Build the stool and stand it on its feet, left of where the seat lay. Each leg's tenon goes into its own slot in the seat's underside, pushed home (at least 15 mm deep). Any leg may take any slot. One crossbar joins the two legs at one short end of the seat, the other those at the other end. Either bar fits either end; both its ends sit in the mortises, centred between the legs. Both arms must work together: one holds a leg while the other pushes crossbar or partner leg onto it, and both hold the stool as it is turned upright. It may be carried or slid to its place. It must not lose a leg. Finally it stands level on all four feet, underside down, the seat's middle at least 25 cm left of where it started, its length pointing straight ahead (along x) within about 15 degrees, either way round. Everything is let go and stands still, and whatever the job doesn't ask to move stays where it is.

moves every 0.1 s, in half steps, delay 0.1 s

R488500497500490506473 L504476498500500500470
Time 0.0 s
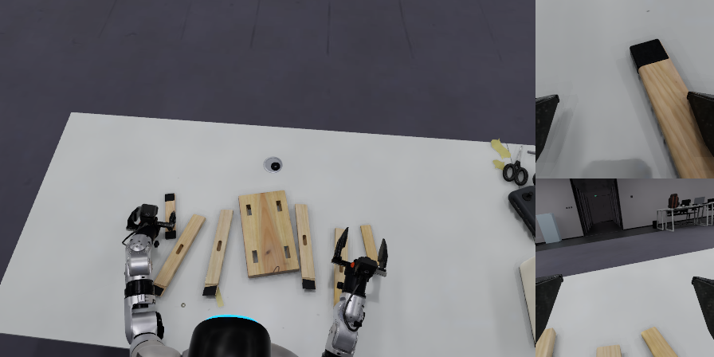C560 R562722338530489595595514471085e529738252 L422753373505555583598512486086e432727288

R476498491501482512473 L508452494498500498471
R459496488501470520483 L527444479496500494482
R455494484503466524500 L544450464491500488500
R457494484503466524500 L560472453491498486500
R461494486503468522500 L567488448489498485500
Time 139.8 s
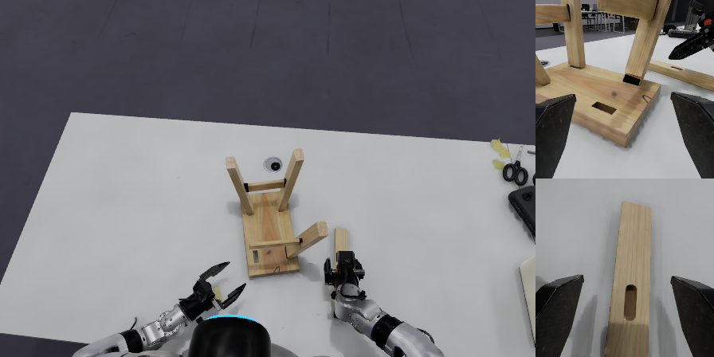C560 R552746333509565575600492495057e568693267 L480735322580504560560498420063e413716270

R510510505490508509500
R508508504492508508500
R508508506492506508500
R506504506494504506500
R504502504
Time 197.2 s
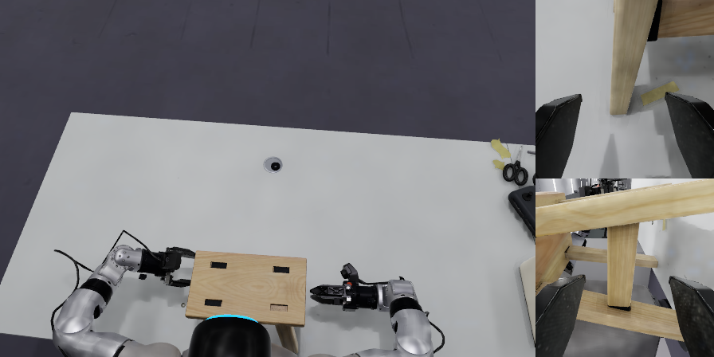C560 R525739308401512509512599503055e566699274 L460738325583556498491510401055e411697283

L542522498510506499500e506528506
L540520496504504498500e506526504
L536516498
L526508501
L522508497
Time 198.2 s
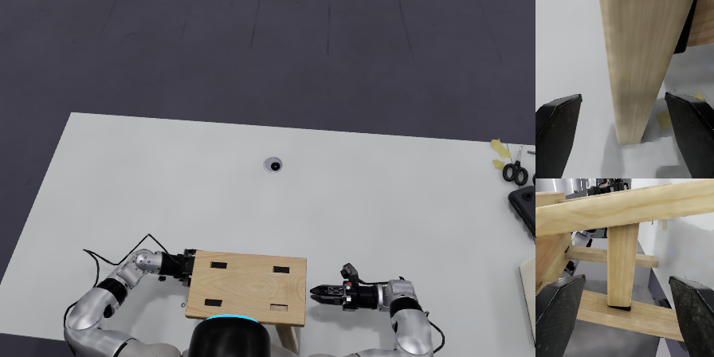C560 R525739308401512509512599503055e566699274 L470744325583556500489518402055e413703285

L518506495
L516504493500502500460
L512502493500502500460
L510500493498502500460
L508500498498500498476
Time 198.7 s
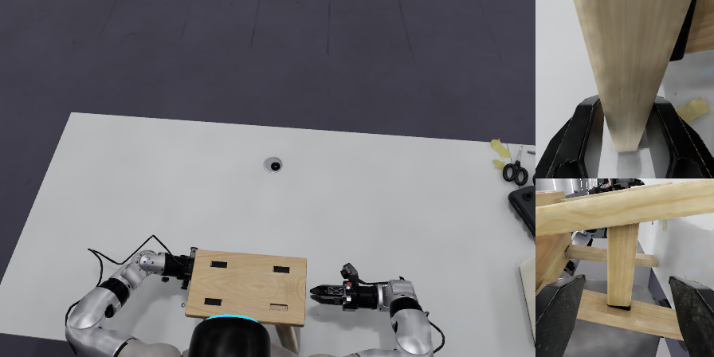C560 R525739308401512509512599503055e566699274 L471745325583557500488518402023e413703286

L508500498498500498479
L508500498498500498479
L508500498498500498479
L508500498
L508500498
L506500498
L506500498
L504500498
L504500498
L504500498
L504500498
L504500498
L504500498
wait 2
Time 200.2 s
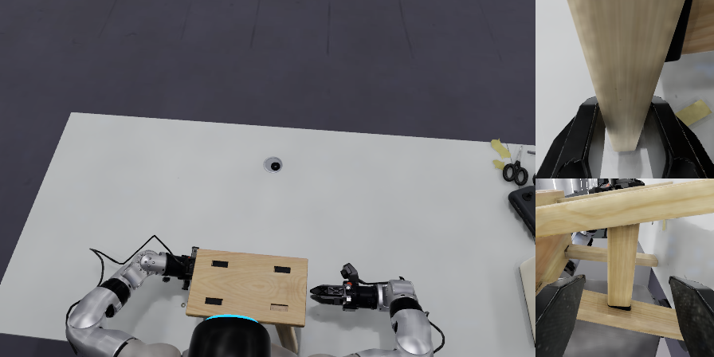C560 R525739308401512509512599503055e566699274 L472745325583556500488518402022e414703286

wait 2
L481500511500496500490
L461500522500492500490
L438498535500486500490
L422498546500480502490
L436498539502482502490
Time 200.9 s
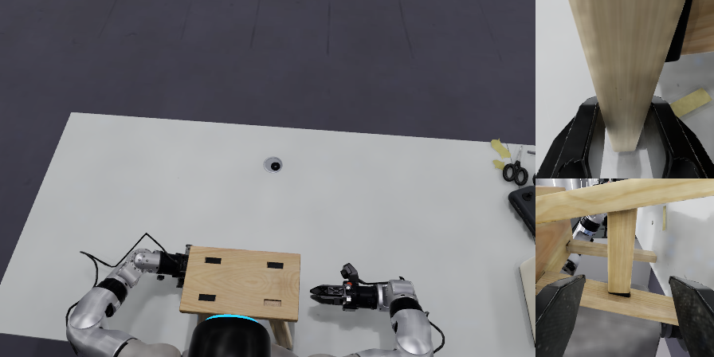C560 R525739308401512509512599503055e566699274 L467745327583555502491517402022e414704286

L432500540502480502490
L426500540502478502490
L436500535502480502490
L428500536502474504490
L422500534500472504490
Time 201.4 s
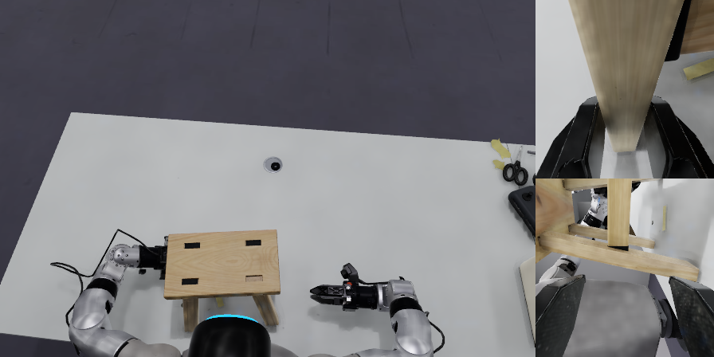C560 R525739308401512509512599503055e566699274 L455745334583555512503517401022e414705286

L429500530500476504490
L423500530500472504490
L417500528500468502490
L429500524500470502490
L423500524500464504490
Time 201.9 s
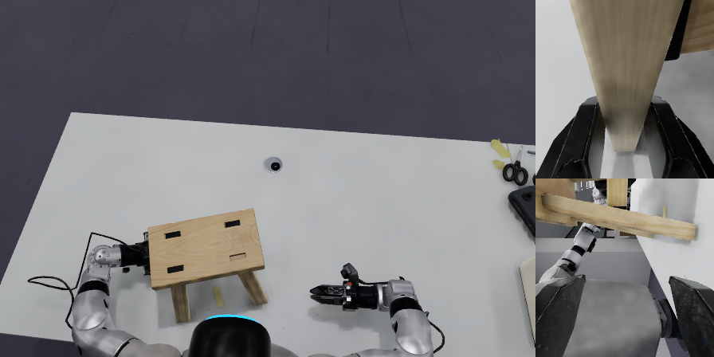C560 R525739308401512509512599503055e566699274 L442745340580555526519517403022e415707286

L415502523500460504490
L403500523500452504490
L399500523498446506490
L405500517498444506490
L416502510498448504490
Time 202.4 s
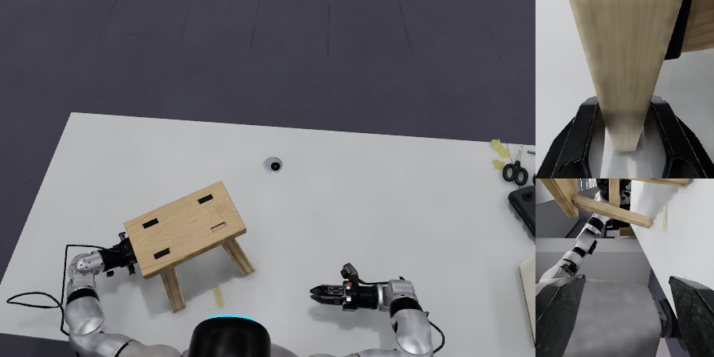C560 R525739308401512509512599503055e566699274 L427745344570555547546517413022e413707283

L430500506498450502490
L436500505498450502490
L454500502498464504490
L460500500498466504490
L458502496498464504490
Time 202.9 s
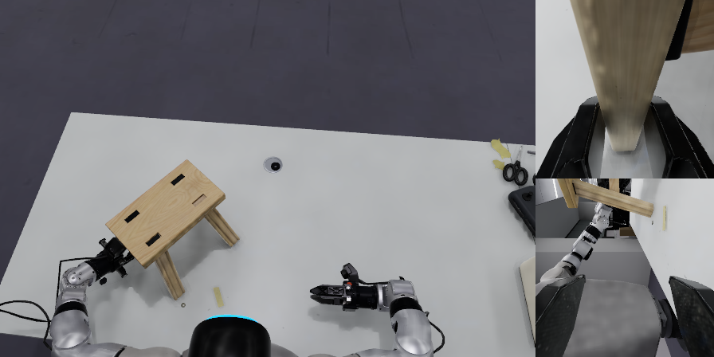C560 R525739308401512509512599503055e566699274 L416745346552555565570516431022e409702276

L460500496498466504490
L462500498498464504490
L466502496498464504490
L468502494498468504490
L468502494498464504490
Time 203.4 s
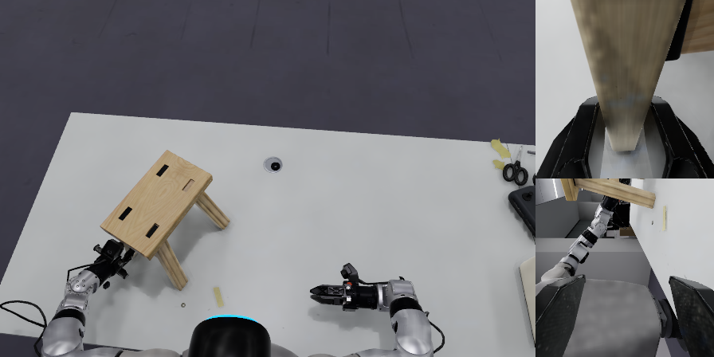C560 R525739308401512509512599503055e566699274 L412745345536555576584516448022e407697272

L468502492496458504490
L469502490496450504490
L473502489496450504490e497482482
L479500489498452504490e497488486
L482498493498456504490
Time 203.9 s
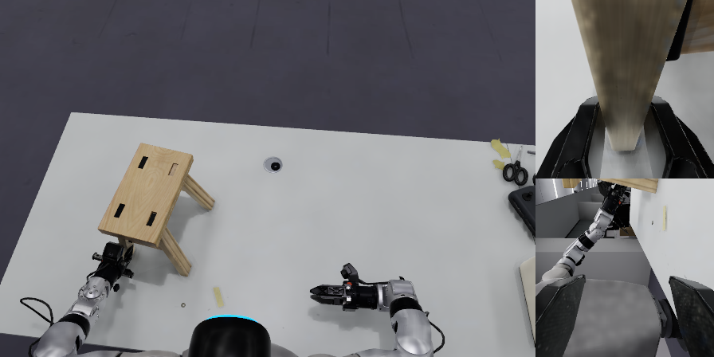C560 R525739308401512509512599503055e566699274 L409745344512555583596515476022e407693269

L484500493496466506490
L484500493496474506490
L484500495498486506490
L484500495498492506490
L484500497498496506490
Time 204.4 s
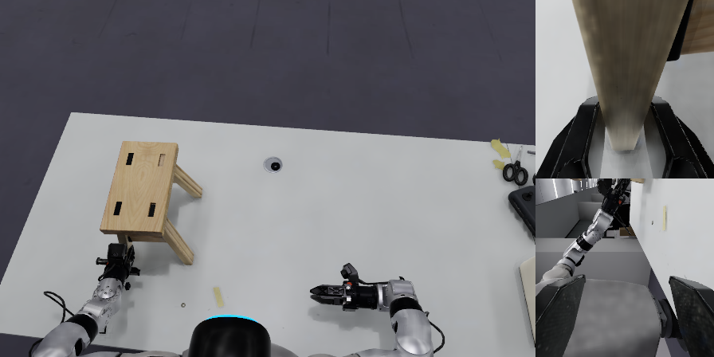C560 R525739308401512509512599503055e566699274 L408745343496556583599515495022e407693269

L484500497498496506490
L484500497
L484500497
L484500497
L484500497
L484500497
L484500497
L486500497
L488500497
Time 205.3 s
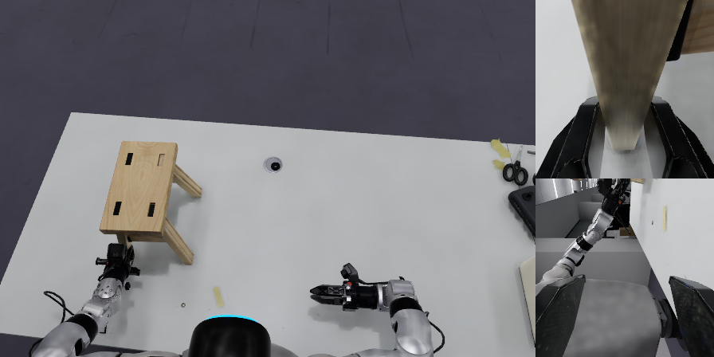C560 R525739308401512509512599503055e566699274 L408745343495556582599516496022e407692269

L492500498
L494500498
L494500498
L494500498
L494500498
L496500498
L496500498
L496500498
L496500498
L496500498
L496500498
L496500498
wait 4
L500500500500500500535
L500500500500500500535
L504498502500502498529
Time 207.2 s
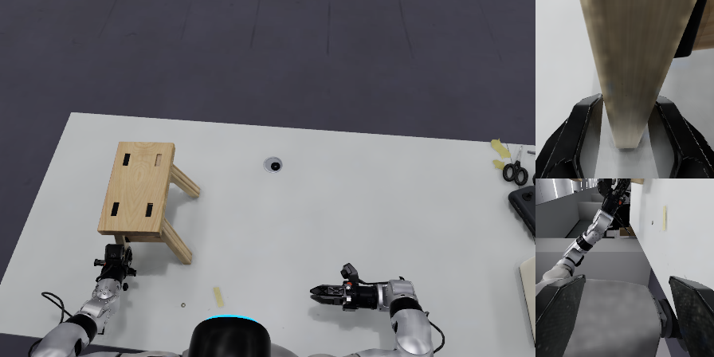C560 R525739308401512509512599503055e566699274 L405745342491557582598519498036e407692268

L516494505504506494510
L516494507504506494500
L516494507504506494500
L517494509504506494500
L519492509504506494500
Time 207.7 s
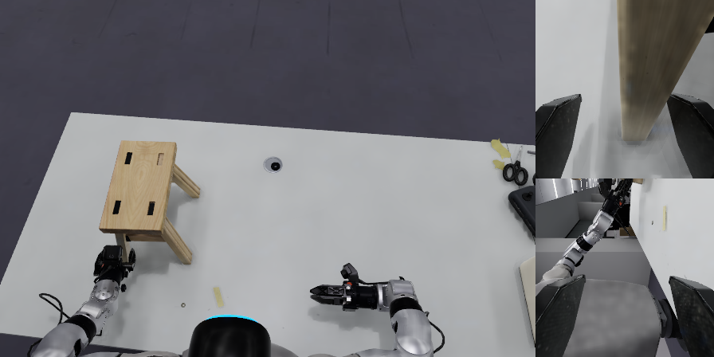C560 R525739308401512509512599503055e566699274 L404746341490558581598520498056e407691268

L520484495504506496500
L523476481504506494500
L526466467506504494500
L530462460505504490500
L530462460507504490500
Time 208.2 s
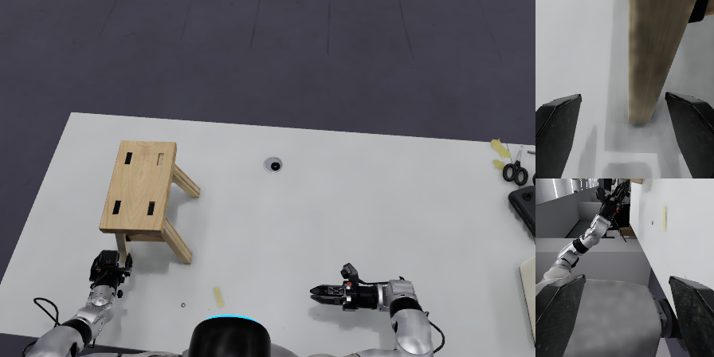C560 R525739308401512509512599503055e566699274 L403742336488558580597522498056e407686267

L530464462507504490500
L528474470505504488500
L523482479503504490500
L519492489503502490500
L518498495501502490500
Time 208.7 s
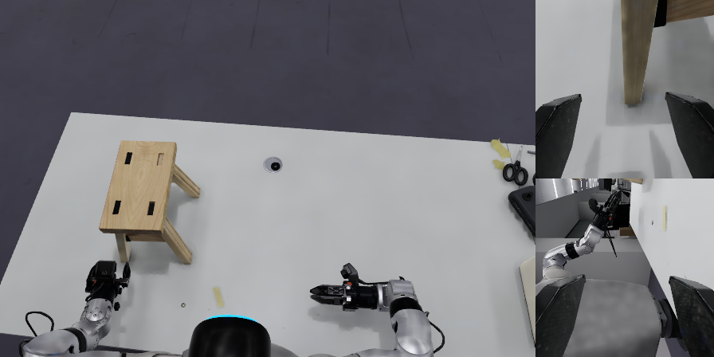C560 R525739308401512509512599503055e566699274 L405736329490557582598521497056e410676267

L514500499502502492500
L512502499502502492500
L514502499502504492500
L516502499502504492500
L514502499502502492500
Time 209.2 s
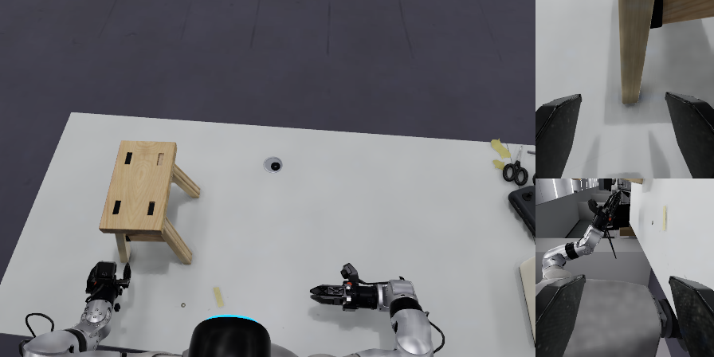C560 R525739308401512509512599503055e566699274 L406736329490557582598520497056e410675267

L514502499502502494500
L514502499502502494500
L514502499500504492500
L516504499500504492500
L516504499500504492500
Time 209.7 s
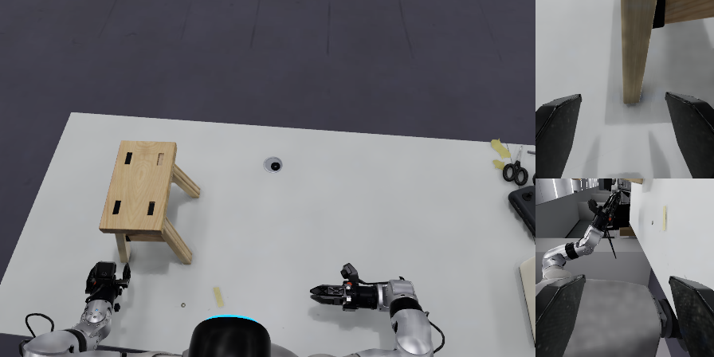C560 R525739308401512509512599503055e566699274 L406736329490556582598520498056e410675267

L514502499502502494500
L514502499502502492500
L514502501502502492500
L516504501502504492500
L516504499502504492500
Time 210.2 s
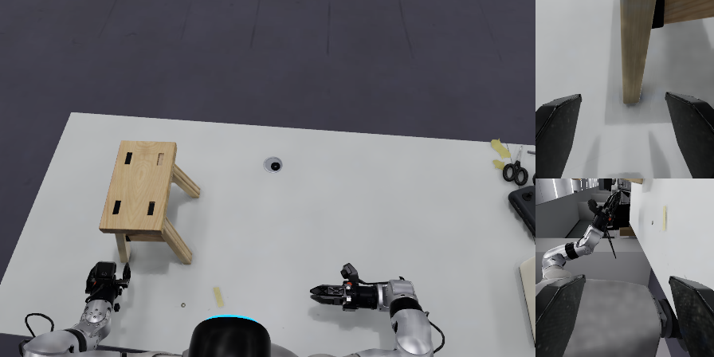C560 R525739308401512509512599503055e566699274 L406736329490556582598520498056e410675267

L516502499502504492500
L514502499500504494500
L514502501500504494500
L514502499500502494500
L514500501502504494500
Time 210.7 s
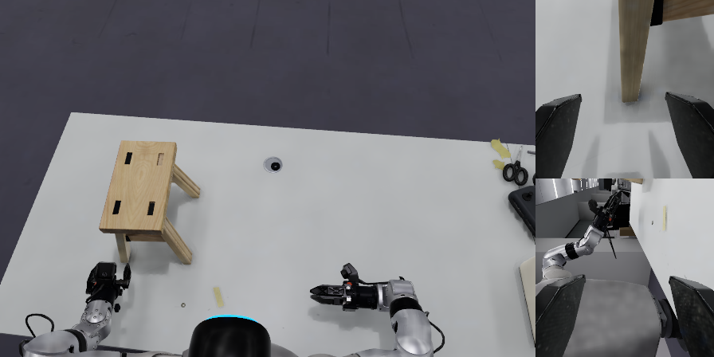C560 R525739308401512509512599503055e566699274 L406736328490557582598520498056e410676267

L514500503502504494500
L514498503502504494500
L516500501502504492500
L516498503502504492500
L516500503504504492500
L514498503504502494500
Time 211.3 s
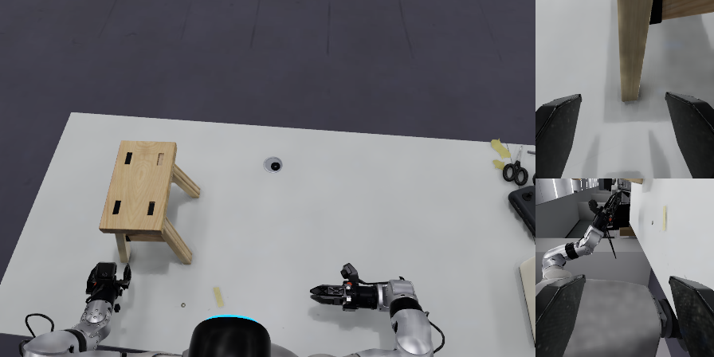C560 R525739308401512509512599503055e566699274 L406736328491557581598520497056e410675267

L514498503504502494500
L514498501502504494500
L516500501502504494500
L516500501502504492500
L516500501502504492500
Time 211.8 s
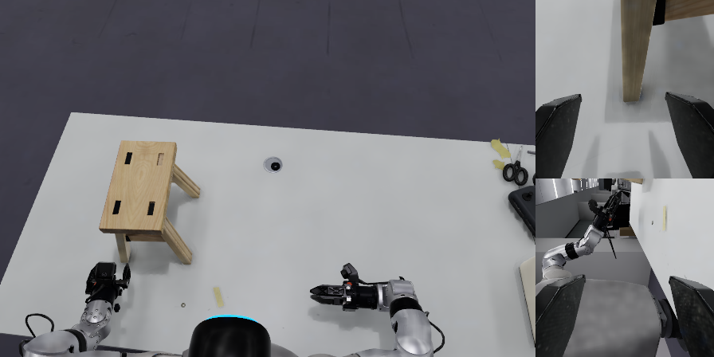C560 R525739308401512509512599503055e566699274 L405736328490557582598520498056e410675267

L516500501502504492500
L516500501502504494500
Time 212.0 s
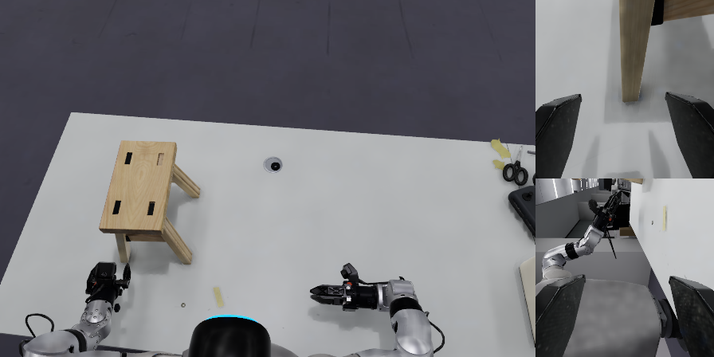C560 R525739308401512509512599503055e566699274 L406736328490557582598520498056e410675267

done
